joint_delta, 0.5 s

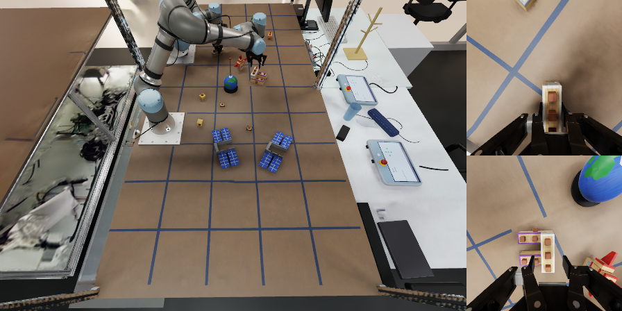R joints 118 -52 76 -116 -90 142, 586 81 98, 1 1 -100, -91 41 -1, 55. L joints -63 -86 -152 -32 90 -11, 308 379 22, 0 1 -100, 62 -78 0, 32. Camera 434 -1131 991, -1 49 -87, 100 -1 -1

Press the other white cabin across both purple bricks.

R500500500500500500499 L500585530385500500468
